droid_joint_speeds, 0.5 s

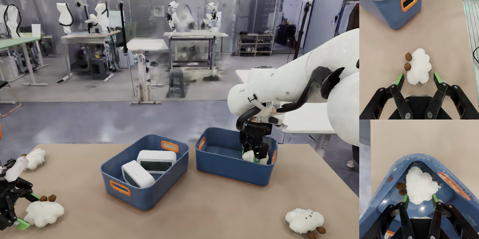R joints 20 31 -12 -93 8 123 77, 671 -288 37, 0 -1 -100, -94 -33 0, 61. L joints -29 -9 44 -151 -43 132 129, 415 388 22, 10 -60 -79, -99 -17 0, 83. Camera -81 -26 556, 90 0 -43, 0 -100 0

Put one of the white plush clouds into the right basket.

[0.00, 0.00, 0.01, 0.00, -0.01, 0.00, 0.01, 0.06, -0.01, 0.01, 0.01, 0.01, 0.00, -0.01, 0.02, 0.48]
